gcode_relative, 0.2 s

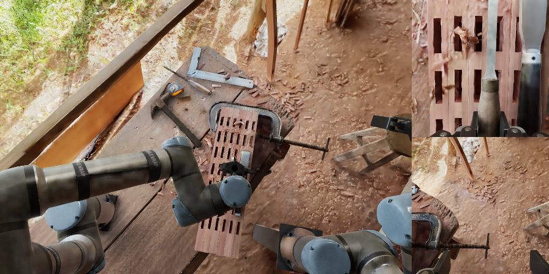R 376 -460 413, 45 0 -89, -1 -100 -1, 87. L 135 -90 112, 0 0 -100, -2 -100 0, 25. Camera 80 -26 1013, 28 5 -96, 18 -98 0

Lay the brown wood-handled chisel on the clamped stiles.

T1 G91 G1 X0.0 Y0.0 Z0.0 A0.0 B0.0 C0.0 S87.6
T2 G91 G1 X0.0 Y0.0 Z-2.7 A0.0 B0.0 C0.0 S0.0
